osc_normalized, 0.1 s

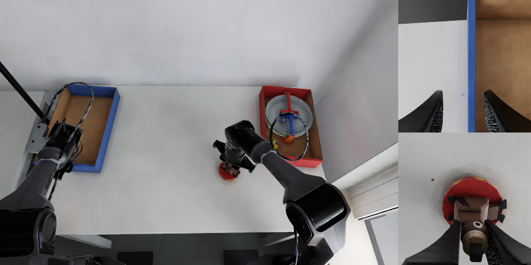R 310 -126 66, -1 2 -100, -61 -80 -1, 24. L 295 394 99, 3 40 -92, 100 -4 1, 40. Camera -3 1 850, 48 -3 -87, 1 -100 3

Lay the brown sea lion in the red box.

[0.001, 0.000, -0.002, 0.010, 0.004, 0.292, 0.54, 0.000, 0.000, 0.000, 0.000, 0.000, 0.000, 0.15]
